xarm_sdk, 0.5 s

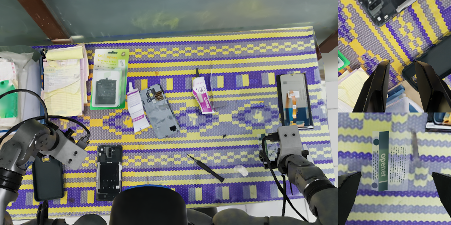R 177 -323 48, 38 0 -93, 4 -100 1, 79. L 203 233 120, -8 -11 -99, -81 59 0, 28. Camera 109 -22 937, 21 -1 -98, -4 -100 0
right.set_servo_cartesian([177.2, -323.3, 47.7, 179.2, -22.2, 2.8])
right.set_gripper_position(816)
left.set_servo_cartesian([202.7, 233.1, 119.8, 180.0, -7.9, -126.0])
left.set_gripper_position(294)

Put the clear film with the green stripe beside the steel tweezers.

right.set_servo_cartesian([182.4, -316.8, 47.9, 180.3, -23.0, 3.0])
right.set_gripper_position(828)
left.set_servo_cartesian([202.9, 233.1, 119.8, 180.0, -7.9, -126.0])
left.set_gripper_position(307)
